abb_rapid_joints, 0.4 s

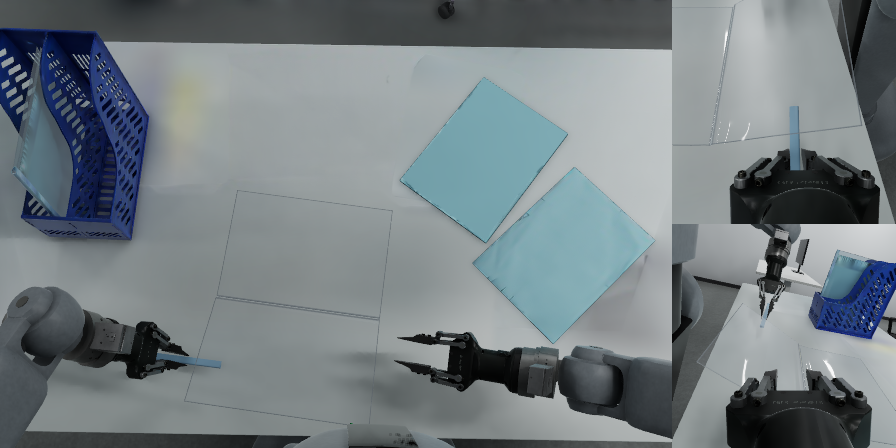R joints 16 17 -116 121 22 29 0, 222 -58 140, 17 93 -32, 97 -10 23, 35. L joints 137 -20 -70 -117 -8 -1 66, 204 318 66, -5 -48 -88, -99 10 0, 15. Camera 94 48 1249, 30 1 -96, 3 -100 0
T_ROB_R: MoveAbsJ [16.5,16.7,-115.5,121.4,22.5,29.4,-0.1], vmax, fine, tool0;
T_ROB_R: g_MoveTo 35.1;
T_ROB_L: MoveAbsJ [136.7,-20.5,-70.1,-116.7,-8.0,-1.0,65.7], vmax, fine, tool0;
T_ROB_L: g_MoveTo 15.1;

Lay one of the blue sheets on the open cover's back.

T_ROB_R: MoveAbsJ [16.9,15.5,-115.2,121.3,22.6,30.0,-1.4], vmax, fine, tool0;
T_ROB_R: g_MoveTo 35.7;
T_ROB_L: g_MoveTo 0.0;
